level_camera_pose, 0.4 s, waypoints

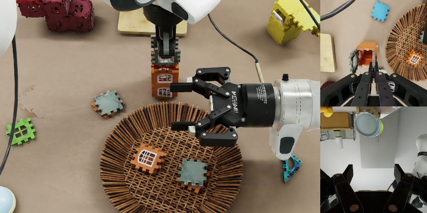R 21 680 399, -100 0 -2, 2 0 -100, 72. L 9 709 535, 1 100 2, 2 1 -100, 6. Camera 867, 0 86 51, 100 0 0
R505670350400500498502500400072 L502677384501600502502501400006

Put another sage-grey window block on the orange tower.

L502677384501600502502502400000
